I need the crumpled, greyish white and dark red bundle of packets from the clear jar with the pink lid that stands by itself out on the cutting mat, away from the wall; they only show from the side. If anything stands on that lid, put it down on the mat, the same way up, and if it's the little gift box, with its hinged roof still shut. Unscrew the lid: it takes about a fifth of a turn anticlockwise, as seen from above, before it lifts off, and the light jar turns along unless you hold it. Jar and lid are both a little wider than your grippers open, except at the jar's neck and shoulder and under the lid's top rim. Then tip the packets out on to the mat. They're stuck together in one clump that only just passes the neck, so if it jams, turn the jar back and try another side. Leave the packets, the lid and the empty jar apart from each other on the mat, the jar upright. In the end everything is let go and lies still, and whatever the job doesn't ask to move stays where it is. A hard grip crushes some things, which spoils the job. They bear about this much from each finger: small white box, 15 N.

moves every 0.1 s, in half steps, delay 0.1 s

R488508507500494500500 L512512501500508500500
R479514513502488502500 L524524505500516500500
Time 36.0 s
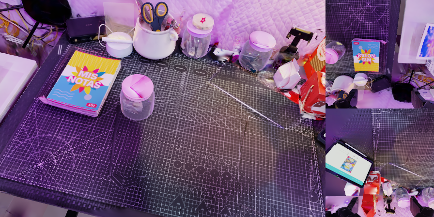C555 R623579318509587548403498522087 L424580362509588547402499521087

R447534530504472504500 L554558510500536498500
R422550546506458506500 L583590514502554498500
R387574563510438510500 L617626521502574496500
R359592578513424511500 L641652524502590496500
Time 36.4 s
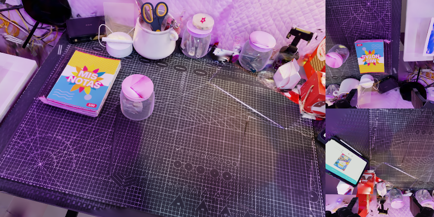C555 R617583322502587550401496510087 L431587364517588545407500536087

R340604587515414513500 L659670527502602496500
R326612594515408513500 L667680526502608496500
R320614596515406515500 L671684526504612494500
R316616596515404515500 L673686524504614494500
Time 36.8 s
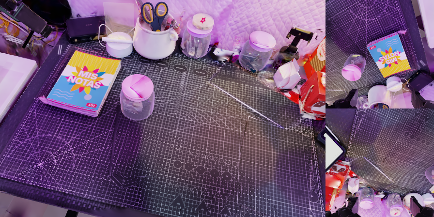C555 R601594332482584552403492479087 L448604367533587536426500567087

R314618597515402515500 L673688524504614494500
R314618595517402515500 L673688524504614494500
R314618595517402515500 L661678523502606494500
R314618595517402515500 L651668521502600494500
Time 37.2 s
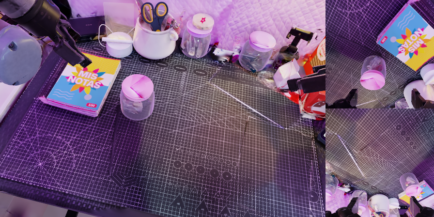C555 R576610345454578542423489437087 L471629371549586515470500596087

R316620592517402515500 L623634516502580496500
R316618594517402515500 L597606514502564496500
R316618594517402515500 L564570509502542498500
R316620594517402515500 L538542506502526498500
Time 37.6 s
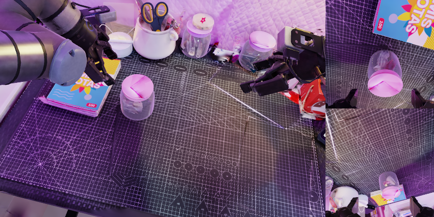C555 R555624357435572524455490411087 L485645373552585498503500600087

R318620594517402515500 L522522503500514498500
R318620592515402515500 L510510502500506498500
R332612586515410513500 L506504502
R345604579513418513500
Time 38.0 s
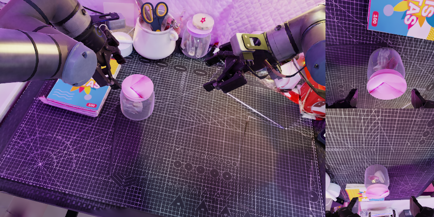C555 R533638368426567500495495400087 L488648373553585496508500600087

R377584562511434512500
R402566548508448508500
R435544531504466506500
R461526518502480504500
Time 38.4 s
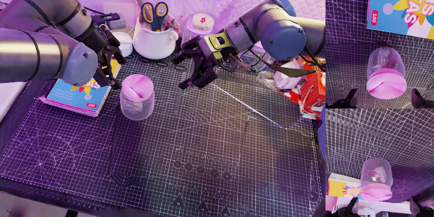C555 R520647375425565484519499402087 L488648373553585495509500600087

R480516509500490502500
R490508504
R496504502
hold
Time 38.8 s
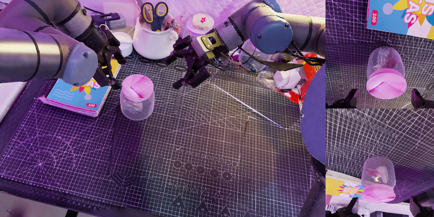C555 R517649376426564480526500403087 L488648373553585496508500600087

hold
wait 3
R496510500500500504500 L500508500
R490520500498500510500 L502514502
R480546501495500522500 L504534504
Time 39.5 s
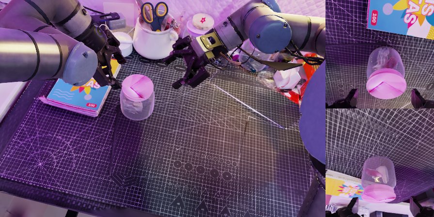C555 R516650377425563480526500403087 L488648373553585496508500600087

R470570501492500534500 L508552506
R458594500488500545500 L512568507
R448610498486500551500 L516578507
R440608495486500547500 L520576505
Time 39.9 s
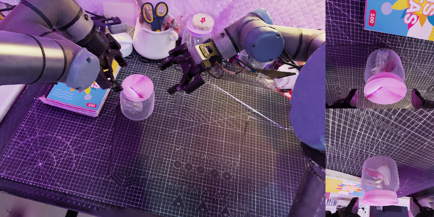C555 R512658377417551477527500404087 L489654374553585496508500600087

R438600493488502541500 L524572503
R442574493493502528500 L524562501
R444554491495502518500 L524552499
R456534492498500510500 L520540497
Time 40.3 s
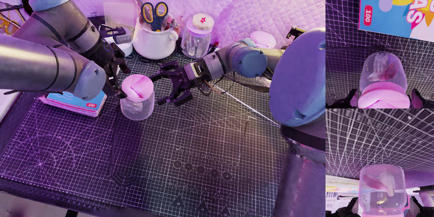C555 R505669376410536476526500403087 L492662375553585496508500600087

R468520491 L516532497
R480510493 L510522498500502502474
R488506495 L506514498500502502474
R494502496 L504508498500500502474
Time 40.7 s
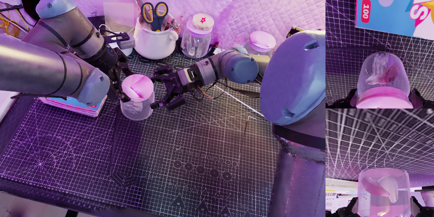C555 R501671375409534475526500404087 L493665375553585496508500600087

R496502498 L502506498
L502504498500500500480
L502504496498500500483
L502504496498502500483
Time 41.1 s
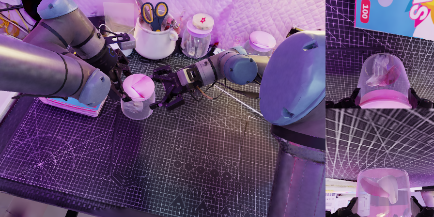C555 R501672375409534475526500404087 L493665375553585496508499600078

L502504496498502500483
L502504496
L502504496
L502504496500490500490
L502502494500480500490
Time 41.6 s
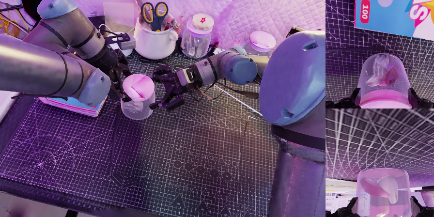C555 R501672375409534475526500404087 L493665375552585496508499600078

L502502492500464500490
L502502490500450500490
L501502488498440498490
L501500488498436498490
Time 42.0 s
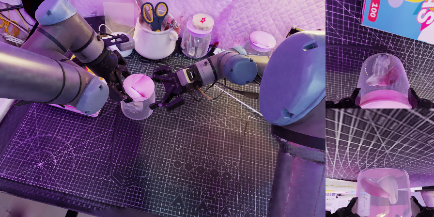C555 R501672375409534475526500404087 L493665375552585505492499600078

R500500498 L503500488498432498490
L503500488500432498490
L503498488500430500490
L503498488500430500490
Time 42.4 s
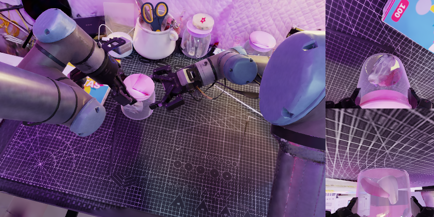C555 R500672375409534475526500404087 L494665374550585517468500595077

L503498488500430500490
L506498490500430498490
L506500492500430498490
L508502494502430498490
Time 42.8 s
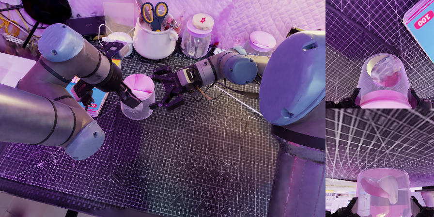C555 R500672375409534475526500404087 L494665372541585532439500579077

R500500500 L508504494502430500490
R498500500 L508502494502430500490
L508502494500430500490
L508502494500428500490
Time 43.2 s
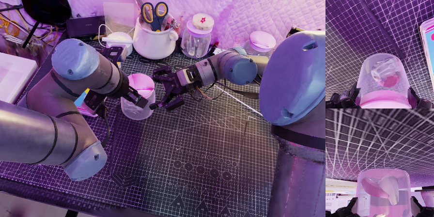C555 R500672375409534475526500404087 L495665371531585543419500558077

L508500494500428500490
L508500496500428500490
L508498496502430500490
L508498496502430500490
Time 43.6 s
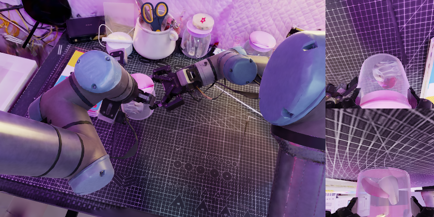C555 R500672375409534475526500404087 L496665371518585549406500535077

L506486498502448500490
L506474498502464500490
L504474500500480500490
R502500500 L504470500500490500490
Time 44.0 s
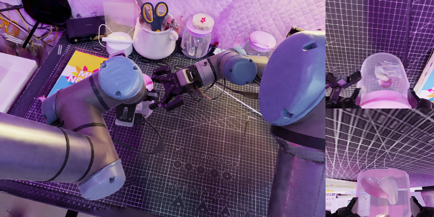C555 R500672375409534475526500404087 L496663370505585553401500511077

R504498502 L504470500
R506498502 L502470502
R510496502 L502470502
R510494504 L502472502
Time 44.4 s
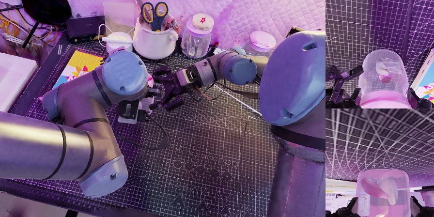C555 R500672375409534475527500404087 L497660371504585553400500509077

R508494506 L502480502
R520470509 L502472502
R533448513 L502464502
R531450511 L502468502
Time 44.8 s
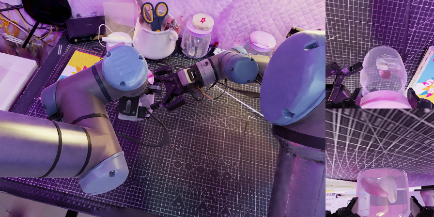C555 R501671375409534475527500404087 L497657371504585553400500509077

R524460509 L502476502
R514474505 L502488504
R506486504 L502496504
R500500500 L500500500
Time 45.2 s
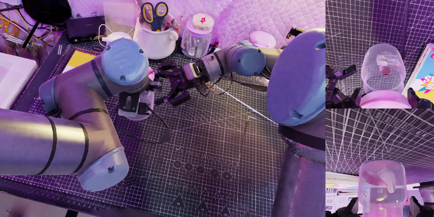C555 R504666375409534475527500404087 L497654371504585553400500509077

R500500500 L500500500
hold
hold
hold
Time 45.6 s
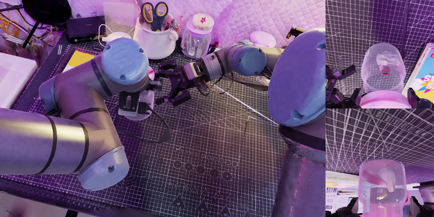C555 R504666375409534475527500404087 L497654371504585553400500509077

hold
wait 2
R498498500498500502500 L495500484498500500490
R498494500496500506500 L491500470496500500490
R496486500495500514500 L475502429490500500490
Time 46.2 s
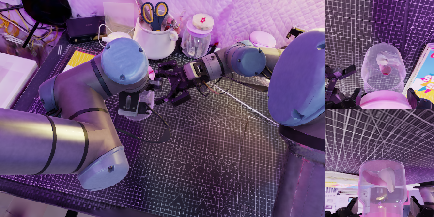C555 R504666375409534475526500404087 L497654370504585553400500509077

R494480502493500520500 L463502394484500501490
R492474502491500528500 L449514354480500503490
R490468502490502535500 L440524325478500503490
R484468501490502535500 L436550315480500503490
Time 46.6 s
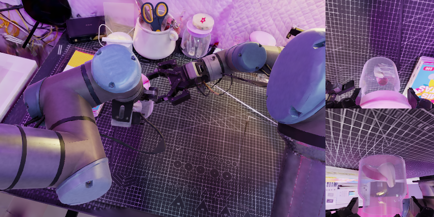C555 R504663375407526474527500404087 L493654359504588548400500509077

R480470499489502533500 L433574313484500503490
R472478497493502526500 L438604333490500500490
R464486494495502518500 L445626352494500500490
R454494490497500512500 L457634390
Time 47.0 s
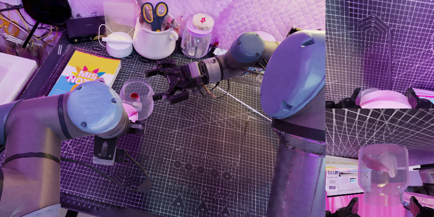C555 R501659375404512474526500403087 L486662337504591541400500509077

R449498486498500506500 L468634419
R449502486 L478614449
R453504486 L485596469
R461504488 L489568484
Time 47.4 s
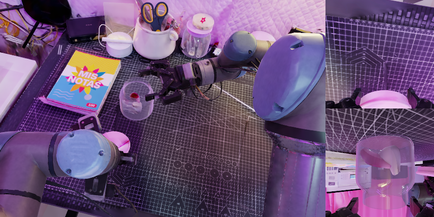C555 R495659374404508474526500403087 L482679325504591540400500509077

R470502491 L494548492
R480500493500500500460 L496528496
R488500497500500500460 L498516500
R492500496500500500460 L498508500
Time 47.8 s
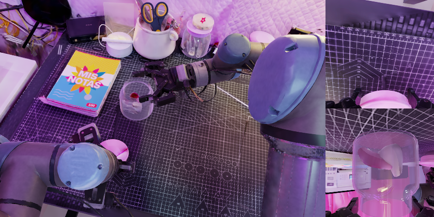C555 R492659373404508474526500403087 L481685324504591540400500509077

R496500498 L500504500
R498500498500500500466
R498500498500500500466
R498490498498500498466 L500502498496500502514
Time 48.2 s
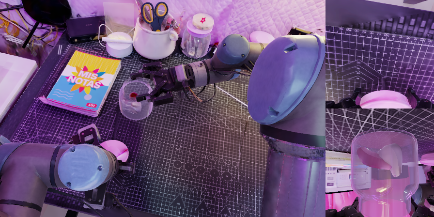C555 R491659373404508475525500403077 L481685324504591540400500509077

R500482500496500498490 L498502494490500502511
R500468500478502491490 L497502482478500503511
R502458502461502486490 L499502472468500503511
R502458500425506477490 L498498460464500504510
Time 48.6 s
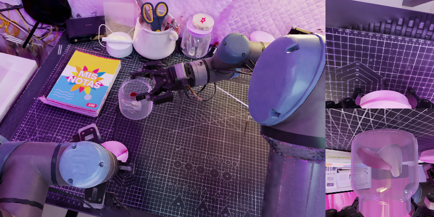C555 R491657373404509475525494403077 L480686323503593535400499509088

R502460500394510469490 L498494450460500502500
R500470500366514462490 L498470446468500501500
R500480502346516457490 L494450446476500501500
R500490502334518453490 L482410461484500501500
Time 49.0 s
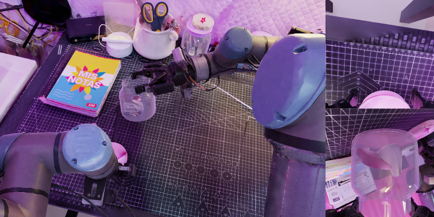C555 R491653373404510474519457412077 L480685318501597523400499509087

R502498502326518454490 L469380473492500500500
R502504500322518452490 L446352494
R502510500318518452490 L426332511
R502518500316520450490 L409320528
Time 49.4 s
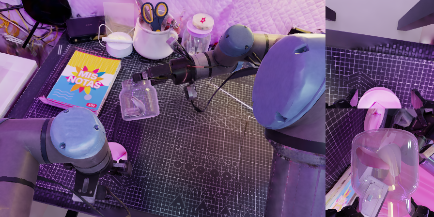C555 R491652373404510474501409460077 L477672315501598518400499509087

R502524500312520450490 L396314537
R502526502309520449490 L396324539
R502528502307520449490 L398334539
R502526502303522447490 L417366532
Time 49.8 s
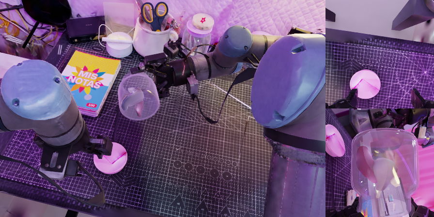C555 R491654373404510474482406529077 L466651319501598518400499509087

R502526502299522447490 L433394525
R502522502309520449490 L457430516
R502518500316520450490 L474458509
R502514502344516459490 L486476505
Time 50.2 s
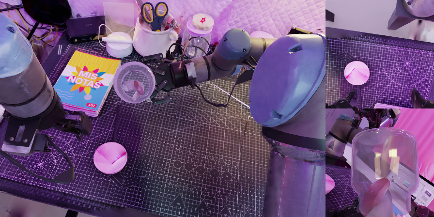C555 R491656373404510474472458586077 L457637322501598518400499509087

R502512502372514466490 L494488502
R502508502411510476490 L496492500
R502506502445506484490 L498496500
R502504500470504491490
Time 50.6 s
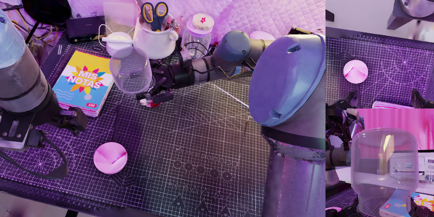C555 R491657373404510474474504597077 L456636323501598518400499509087

R502504500486502497490
R502502500494502498490
hold
hold
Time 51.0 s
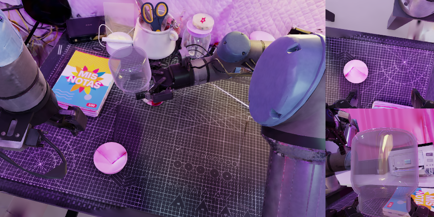C555 R491658373404510474476514596077 L456635322501598518400500509087

hold
hold
hold
hold
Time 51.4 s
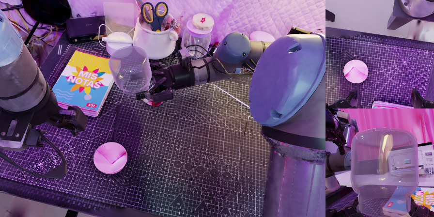C555 R491658373404511475476514596077 L456635322501598518400500509087

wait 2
R502498498510498504490
R504494494520496505490
R509488488549494514490
R515480479575490521490
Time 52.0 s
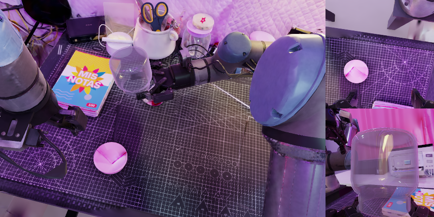C555 R492657372404510474475508597077 L456635323501598518400500509087

R521472471609488529490
R526466463636484536490
R532466455654482541490
R538466448664482545490
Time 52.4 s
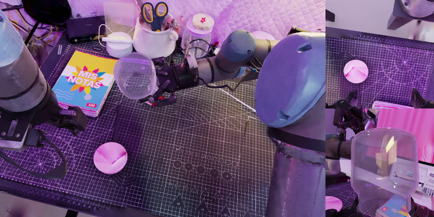C555 R494654369404511474472461588077 L456635322501598518400500509087

R543474438670482546490
R547480432674480548490
R553486424680480548490
R558492417684480550490
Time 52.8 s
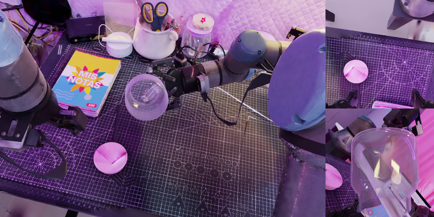C555 R499651363404510474479412543077 L456635322501598518400499509087

R560494413691480551490
R564498409695478551490
R564500409699478553490
R564502407703478555490
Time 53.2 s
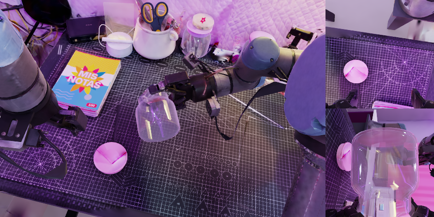C555 R504650355404510474493401486077 L456635322501598518400499509087

R558510415703478555490
R555516423705478555490
R543528438691480551490
R534538452674482548490
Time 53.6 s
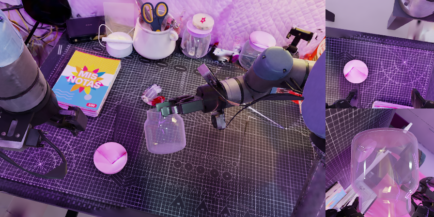C555 R511651346404510474514438423077 L456635322501598518400499509087

R522544465642484540490
R515548477608488531490
R509542486571492523490
R506536492541496514490
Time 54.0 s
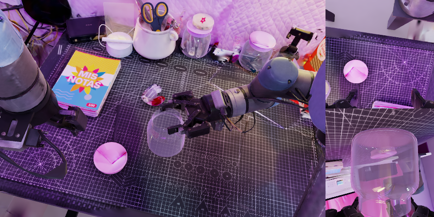C555 R513655343404510474525491404077 L456635322501598518400499509087

R502524494520498507490
R500516496508498504490
R500510498
R500506498
